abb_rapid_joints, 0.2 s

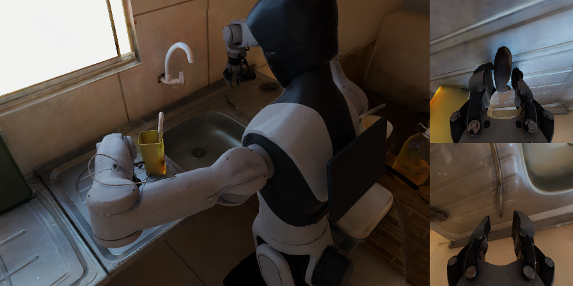R joints 42 -71 -67 -54 -115 -27 -72, 547 -306 238, 0 1 -100, 34 94 1, 38. L joints -36 -13 42 -110 174 -12 63, 379 377 138, 13 -4 -99, 29 96 0, 29. Camera -349 637 1000, 56 -51 -65, -68 -74 0
T_ROB_R: MoveAbsJ [42.2,-71.0,-67.0,-54.2,-114.7,-27.2,-72.1], vmax, fine, tool0;
T_ROB_R: g_MoveTo 38.1;
T_ROB_L: MoveAbsJ [-36.1,-13.3,42.0,-109.6,174.1,-11.6,63.1], vmax, fine, tool0;
T_ROB_L: g_MoveTo 28.8;

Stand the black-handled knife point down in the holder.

T_ROB_R: g_MoveTo 38.5;
T_ROB_L: MoveAbsJ [-39.7,-12.4,40.0,-109.4,171.9,-11.8,68.5], vmax, fine, tool0;
T_ROB_L: g_MoveTo 0.0;
